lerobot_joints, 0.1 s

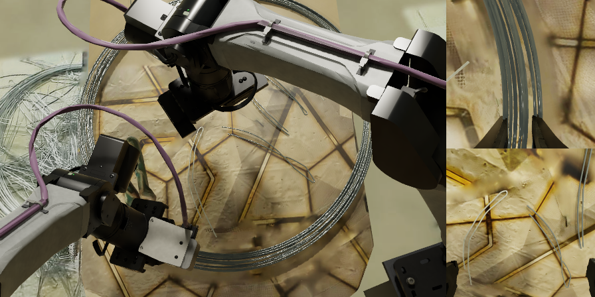R joints 41 123 110 -75 1 26, 322 -36 127, 4 1 -100, 25 -97 0, 89. L joints -34 100 47 -40 31 92, 158 96 29, -33 -41 -85, -81 59 3, 17. Camera 1 -1 852, 33 -3 -94, -31 -95 -8
{"right_j1.pos": 41.1, "right_j2.pos": 122.8, "right_j3.pos": 109.7, "right_j4.pos": -75.1, "right_j5.pos": 1.2, "right_j6.pos": 26.4, "right_grip.pos": 100, "left_j1.pos": -34.3, "left_j2.pos": 99.6, "left_j3.pos": 47.1, "left_j4.pos": -40.2, "left_j5.pos": 31.3, "left_j6.pos": 92.1, "left_grip.pos": 19}

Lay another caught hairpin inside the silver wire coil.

{"right_j1.pos": 41.1, "right_j2.pos": 122.8, "right_j3.pos": 109.7, "right_j4.pos": -75.1, "right_j5.pos": 1.2, "right_j6.pos": 26.4, "right_grip.pos": 100, "left_j1.pos": -34.0, "left_j2.pos": 100.8, "left_j3.pos": 44.8, "left_j4.pos": -36.6, "left_j5.pos": 31.1, "left_j6.pos": 92.4, "left_grip.pos": 12}
